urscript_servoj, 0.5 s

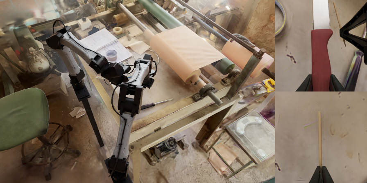R joints 47 138 126 -66 -1 15, 355 61 72, 14 18 -97, 53 -85 -8, 2. L joints -52 79 47 -24 -24 -73, 260 98 107, 64 -14 -76, 31 -85 42, 21. Camera -39 -581 937, 30 56 -77, 88 -48 -1
servoj([0.8140, 2.3999, 2.2025, -1.1500, -0.0225, 0.2660]) # right
rq_move(250) # right
servoj([-0.9132, 1.3828, 0.8122, -0.4132, -0.4250, -1.2666]) # left
rq_move(201) # left

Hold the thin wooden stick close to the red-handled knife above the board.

servoj([0.8262, 2.3171, 2.1876, -1.1433, -0.0528, 0.2534]) # right
rq_move(255) # right
servoj([-0.9197, 1.3999, 0.8328, -0.4205, -0.4530, -1.2782]) # left
rq_move(255) # left
